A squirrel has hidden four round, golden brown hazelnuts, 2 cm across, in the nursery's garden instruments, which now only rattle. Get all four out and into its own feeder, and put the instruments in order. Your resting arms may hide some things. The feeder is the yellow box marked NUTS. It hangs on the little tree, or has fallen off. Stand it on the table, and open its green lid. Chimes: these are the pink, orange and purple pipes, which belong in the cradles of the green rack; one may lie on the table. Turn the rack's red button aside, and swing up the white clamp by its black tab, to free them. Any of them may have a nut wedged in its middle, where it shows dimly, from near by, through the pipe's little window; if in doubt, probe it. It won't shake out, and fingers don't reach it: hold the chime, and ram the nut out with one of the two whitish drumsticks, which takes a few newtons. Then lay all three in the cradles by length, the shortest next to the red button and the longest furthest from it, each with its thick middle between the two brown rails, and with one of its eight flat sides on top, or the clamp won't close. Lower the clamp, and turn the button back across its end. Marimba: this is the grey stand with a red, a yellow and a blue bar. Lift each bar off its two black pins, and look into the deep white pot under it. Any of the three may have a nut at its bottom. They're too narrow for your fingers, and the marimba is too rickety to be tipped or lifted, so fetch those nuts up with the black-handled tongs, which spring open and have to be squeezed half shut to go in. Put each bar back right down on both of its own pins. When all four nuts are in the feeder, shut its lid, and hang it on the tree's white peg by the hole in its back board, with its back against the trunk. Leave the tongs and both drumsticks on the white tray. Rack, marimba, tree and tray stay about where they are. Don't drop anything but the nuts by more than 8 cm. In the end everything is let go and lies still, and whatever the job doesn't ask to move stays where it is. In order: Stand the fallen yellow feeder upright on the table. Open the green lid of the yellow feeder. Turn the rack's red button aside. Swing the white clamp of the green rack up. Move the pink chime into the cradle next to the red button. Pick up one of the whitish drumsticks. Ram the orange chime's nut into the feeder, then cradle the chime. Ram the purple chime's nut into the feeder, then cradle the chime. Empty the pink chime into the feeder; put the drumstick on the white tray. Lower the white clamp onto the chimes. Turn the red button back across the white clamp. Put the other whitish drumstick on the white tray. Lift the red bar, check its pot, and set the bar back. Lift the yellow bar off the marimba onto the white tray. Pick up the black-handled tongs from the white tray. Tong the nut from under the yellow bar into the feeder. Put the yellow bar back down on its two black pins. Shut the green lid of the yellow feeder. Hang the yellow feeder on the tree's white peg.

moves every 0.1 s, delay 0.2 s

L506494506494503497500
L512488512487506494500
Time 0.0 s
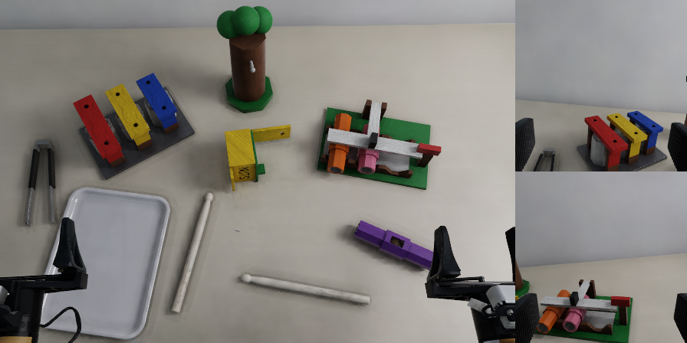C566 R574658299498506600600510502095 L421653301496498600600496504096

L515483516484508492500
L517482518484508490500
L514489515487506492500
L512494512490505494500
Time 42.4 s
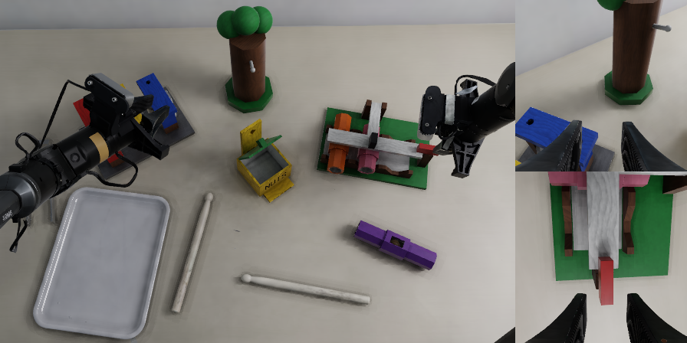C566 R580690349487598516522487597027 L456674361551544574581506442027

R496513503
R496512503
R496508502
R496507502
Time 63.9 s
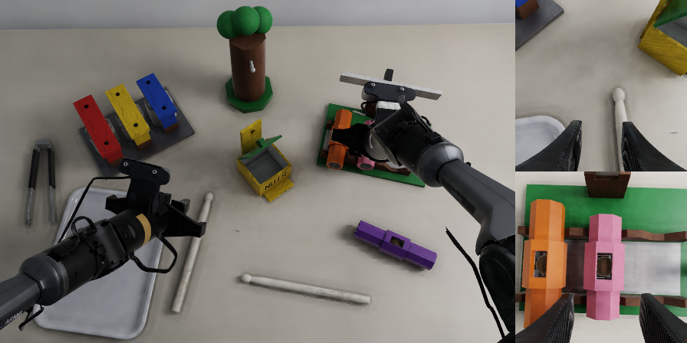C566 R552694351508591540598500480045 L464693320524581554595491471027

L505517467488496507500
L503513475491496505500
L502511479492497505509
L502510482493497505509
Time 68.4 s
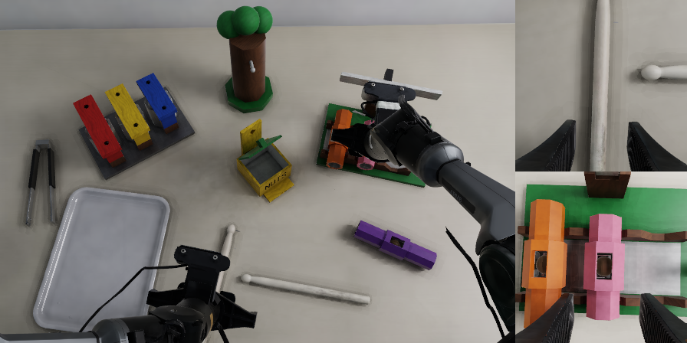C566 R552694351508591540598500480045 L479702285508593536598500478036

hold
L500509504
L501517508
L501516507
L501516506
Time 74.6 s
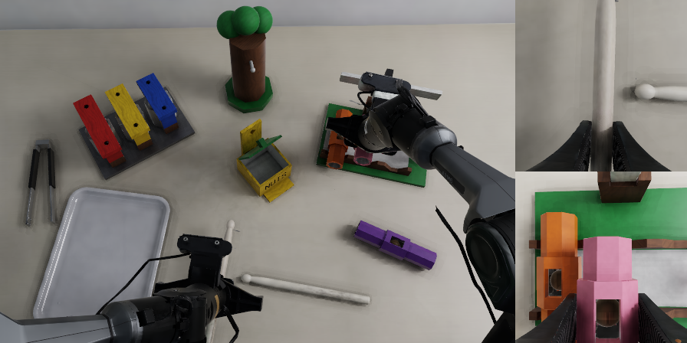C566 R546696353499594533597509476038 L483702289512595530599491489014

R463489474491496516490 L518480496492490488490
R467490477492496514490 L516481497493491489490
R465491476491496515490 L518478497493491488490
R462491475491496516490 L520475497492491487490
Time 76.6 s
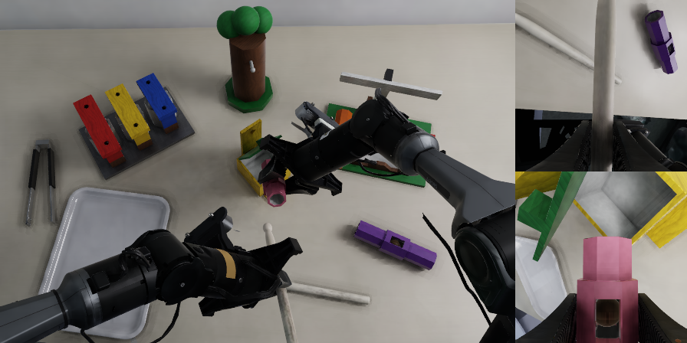C566 R504691330437577495576560475038 L507673285558581508572444541014

R497504497 L505486506500500494490
R497503496 L504489508501500495490
R498502496 L504491509501500496490
R498502496 L504492510501500496490
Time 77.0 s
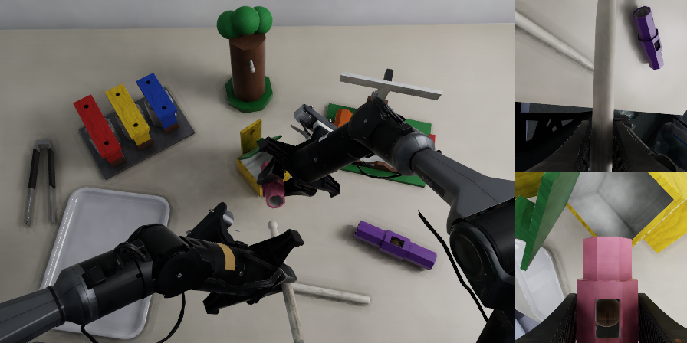C566 R504692331437577496575561474038 L508670286562578507569442543014

R498502496 L504493510501500496490
R498502497 L504494507501501497490
R499501498 L504493504501501497490
L504493503
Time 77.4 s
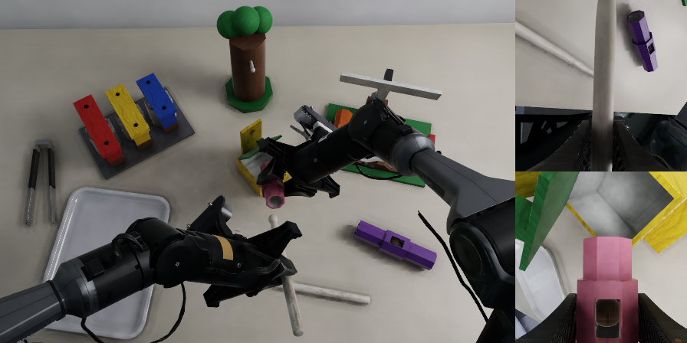C566 R504693330436577495575561474038 L508670289563577507568441544014

L504493502
L503493502
L503493502
L503494502
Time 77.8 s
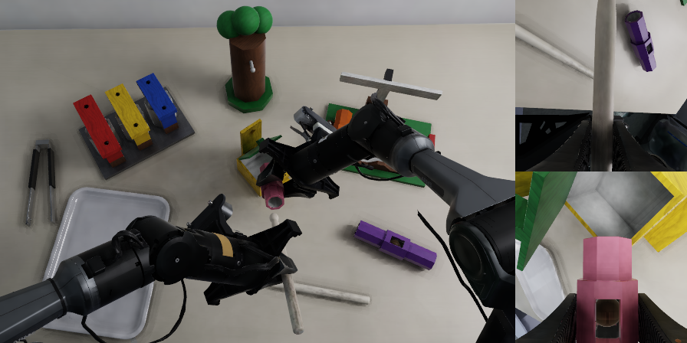C566 R504693330436576495575561474038 L509670289564577507567440543014

L502496501
L501498500
hold
hold
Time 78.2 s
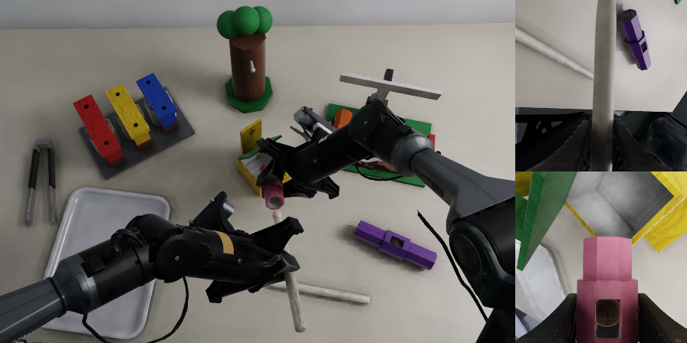C566 R504693330436576495575561474038 L509669289565576507567439543014

L500502504
L501505508
L500507511
L500508511
L499507511
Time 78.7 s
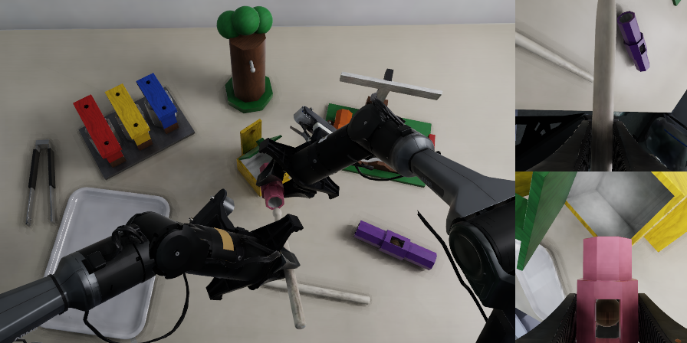C566 R504693330436576495575561474038 L510670291565576507567439543014

L499507511
L499509514
L498511518
L498512519
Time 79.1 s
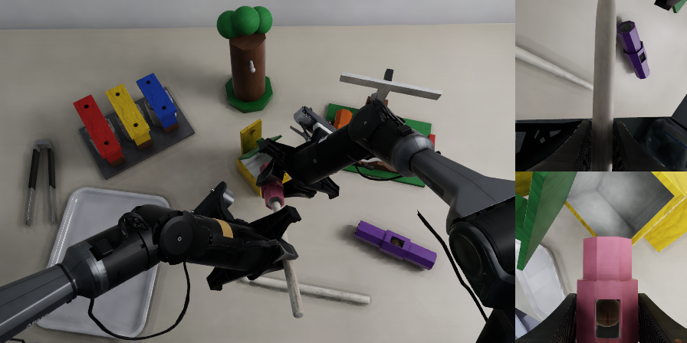C566 R504693330436576495575561474038 L509672295565576507566439543014

L498512519
L498510515
L499509513
L499508511
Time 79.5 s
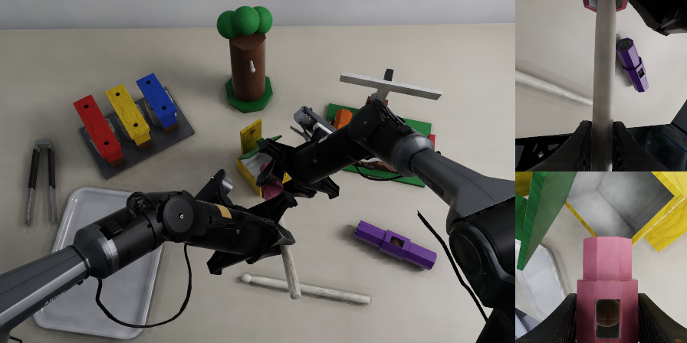C566 R504693330436576495575561474038 L508676303565575508566439543014

L498508512
L497510513
L497511514
L497509510
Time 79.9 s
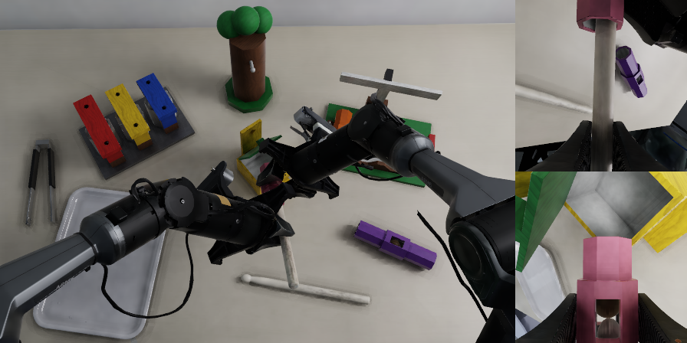C566 R504693330436577496575561473038 L509677305566575507566438542014

R499498497 L497507508
R498497495 L499499493
R498497495 L501492480
R498498495 L501493481
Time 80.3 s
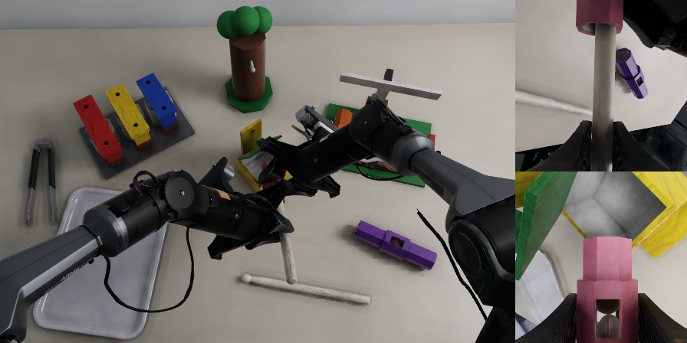C566 R504694331436577496575561473038 L509677306566575506567438542014

L501489477
R501500505 L502488475
R501500506 L502487473500501501490
R501500506 L501491481
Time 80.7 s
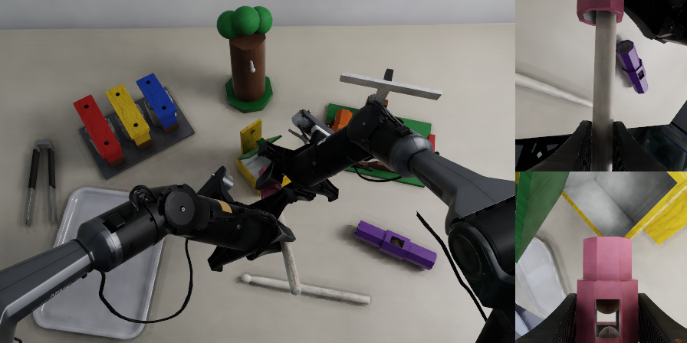C566 R503693328436576493575561474038 L509674300565576506566439544014

R501500506 L501493484
R501500505 L500493485
R501500503 L500493485
R501500502 L500494486
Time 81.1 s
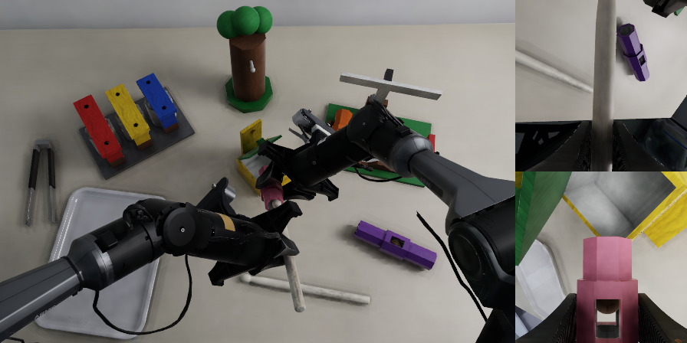C566 R503693329436576494575561474038 L510671295565576506567440544014

L500495487
L499496488
L499496489
L499496489
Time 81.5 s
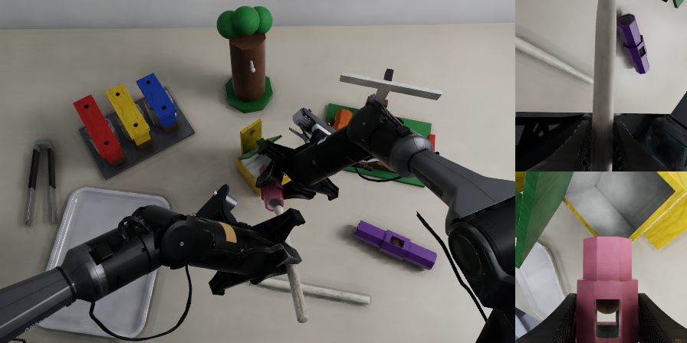C566 R503693329436577494575561474038 L510669292565576506567440544014

L499498491
L499499494
L498500495
L498500496
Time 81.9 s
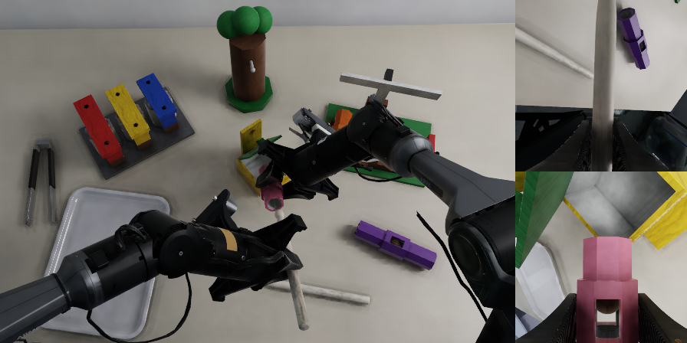C566 R503693329436577494575561474038 L511668290565576506567440544014

L498500496
L498500496
L499501497
L499502498
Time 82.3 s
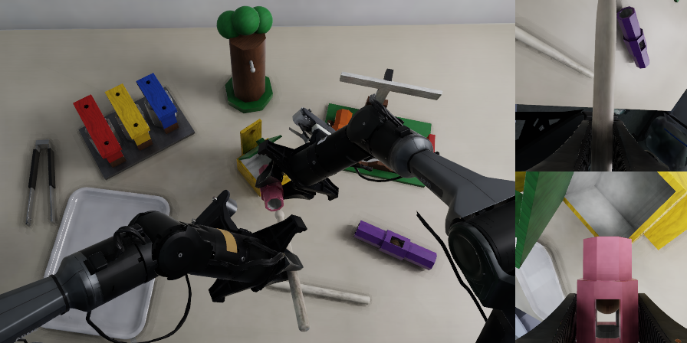C566 R503693329436577494575561474038 L510668289565576506567440543014

hold
hold
hold
hold
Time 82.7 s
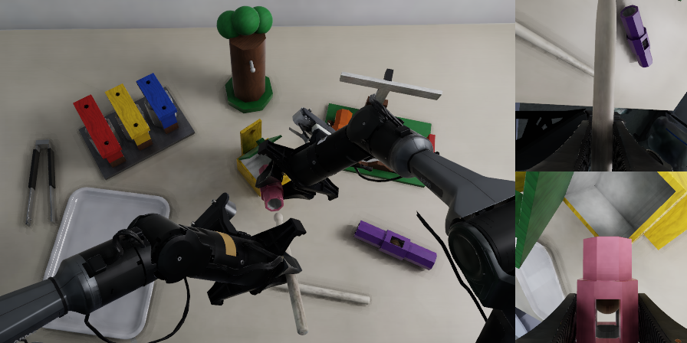C566 R503693329436577494575561474038 L510669288564576506567440544014

R501486498 L502493490
R502472496 L503487479
R516477502503501495490 L503488483
R530488509505501489490 L502493492
R534500512506502487490 L501497499
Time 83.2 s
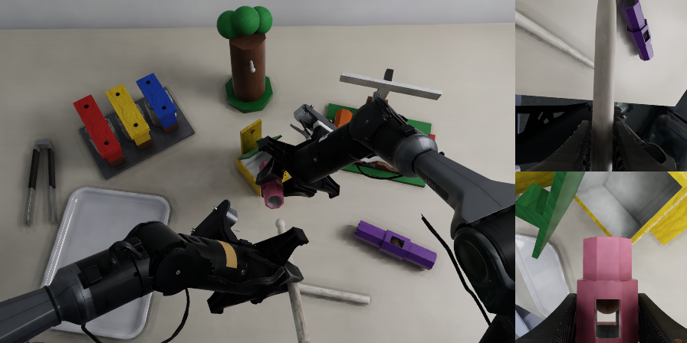C566 R505687330437578497576560475038 L510666283564577506567440543014

R538506515506502486490 L501497501
R540508516507503486490 L501497501
R538508516507503486490 L501497501
R540508518508503486490 L501497501
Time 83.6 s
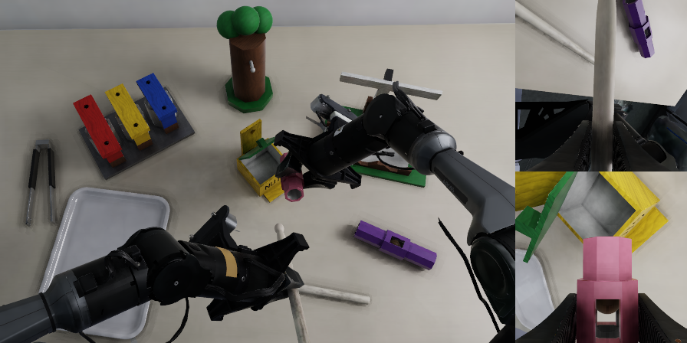C566 R517688334449586503583551477038 L510666283564577506567440544014

R542510518508503485490 L501497501
R539509516507503486490 L501498501
R541510516508504485490
R542510516508504485490
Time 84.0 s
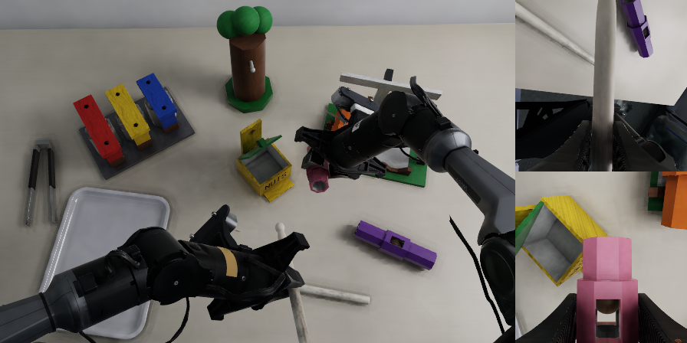C566 R529690339462592512589540479038 L511665283564576506567440543014

R540510516508503486490
R541510517508503485490
R543509517508503485490
R539508516508503486490
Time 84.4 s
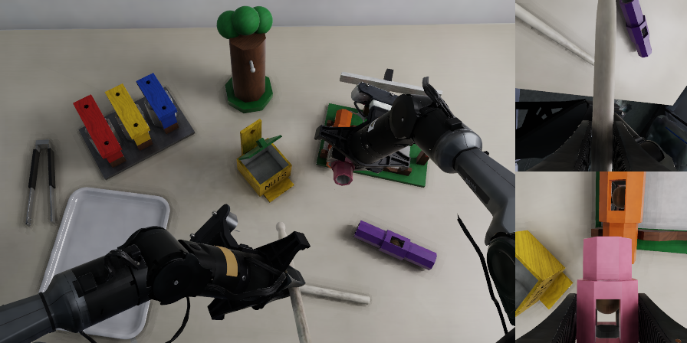C566 R539692344474595519593530480038 L511665283564576506567440543014

R541509517508503486490
R540509516508503486490
R538508516508503486490
R527507511505502490490
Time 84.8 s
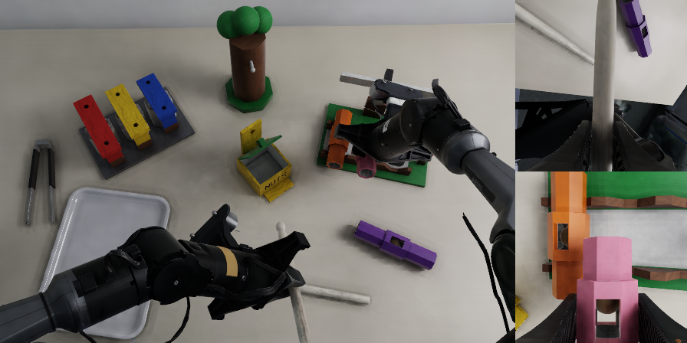C566 R551694349489595528596517480038 L511665283564576506567440543014

R522507509504502492490
R520509507503502493490
R520510507503502493490
R518509506502502494490
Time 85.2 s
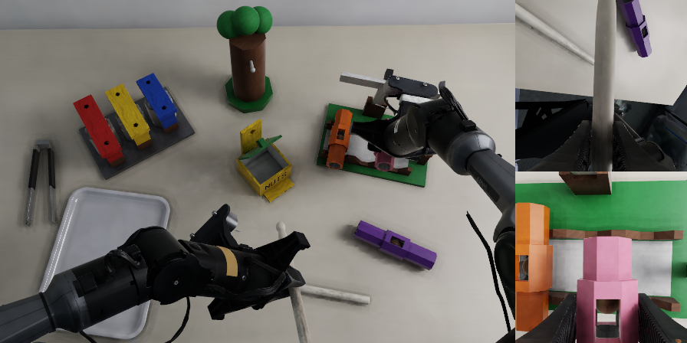C566 R559695352499594534597509479038 L511665283564576506567440543014

R515508505502501494490
R513508504501501495490
R512508504501501495490
R512508504501501496490
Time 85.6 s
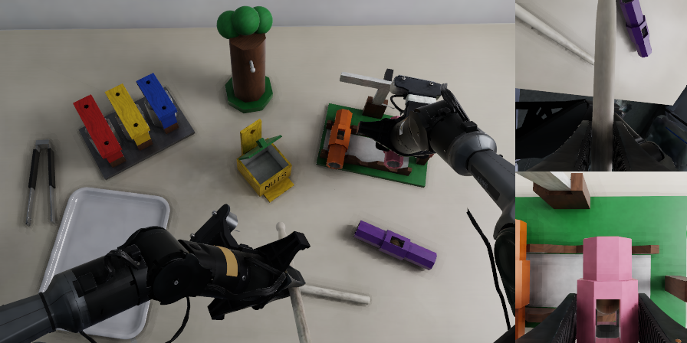C566 R563696354504593537597504478038 L511665283564576506567440543014

R512507504502501496490
R510507503501500497490
R507506502
R504506501
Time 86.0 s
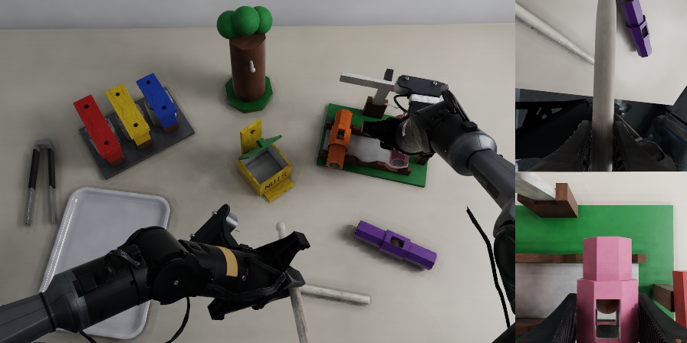C566 R566697355508592539597502477038 L511665283564576506567440543014

R503506500
R503506500
R503505500
R502505500
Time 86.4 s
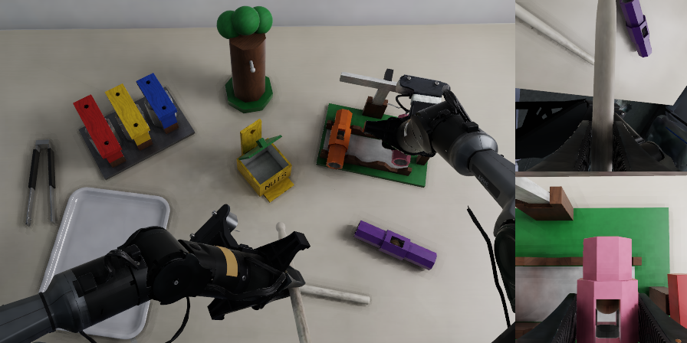C566 R567697355508592539597501477038 L511665283564576506567440543014

R502503500
hold
hold
hold
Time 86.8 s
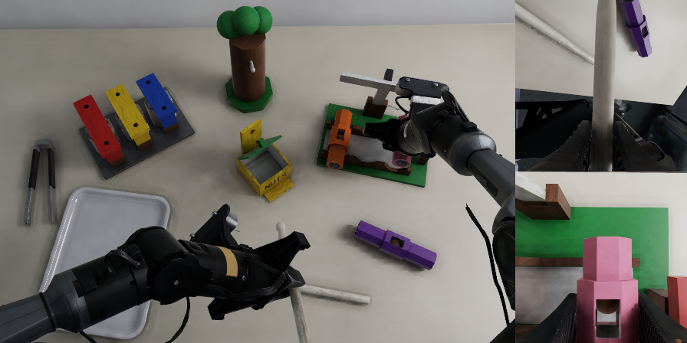C566 R567698355509592538597500477038 L511665283564576506567440543014

hold
R500508500
R500515500
R500513500
R500513500
R499511500
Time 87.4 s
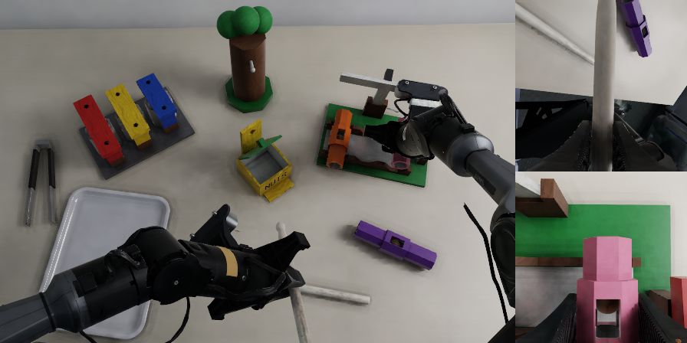C566 R567702355509592538597500477038 L511665283564576506567440543014

R499511501
R499511500
R499507500
R499506501
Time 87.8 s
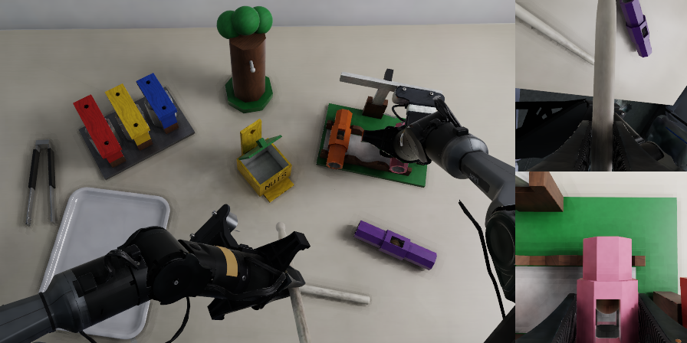C566 R567705355509592538597500477038 L511665283564576506567440543014

R499506501
R499508500
R500508500
R500505500
